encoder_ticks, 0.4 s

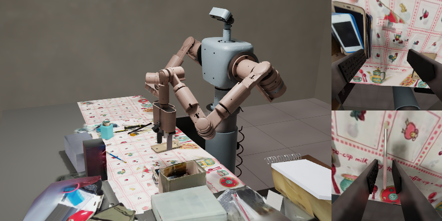R joints -52 94 44 -99 30 125 43, 305 -107 15, 0 1 -100, 30 -95 -1, 25. L joints -139 -89 143 -104 -49 126 -85, 420 224 123, 0 0 -100, 18 -98 -1, 82. Camera 937 1681 852, -32 -88 -34, -94 34 0
1458,3121,2543,923,2393,3475,2535,25,468,1038,3678,869,1493,3481,1086,82

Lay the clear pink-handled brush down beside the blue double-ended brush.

1464,3115,2532,926,2406,3464,2547,0,468,1038,3678,869,1493,3481,1086,82
